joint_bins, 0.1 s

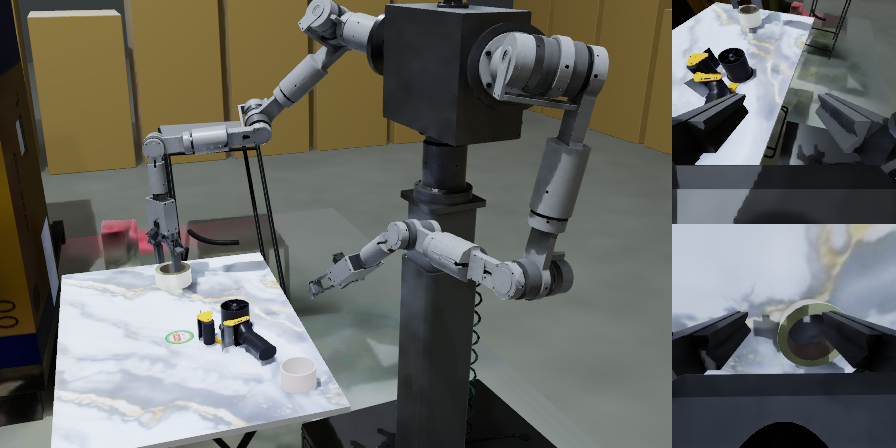R joints 122 -60 -76 -43 26 88 -35, 588 -585 78, -3 4 -100, 36 -93 -5, 74. L joints 78 99 -24 -83 1 38 -12, 293 -117 152, 15 -75 -65, -98 -21 1, 74. Torso joints 133. Base. Camera 912 1364 908, -38 -86 -34, -92 40 0

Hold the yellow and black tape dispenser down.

123 133 135 133 128 124 125 255 128 128 128 128 128 128 128 255 128 128 128 127
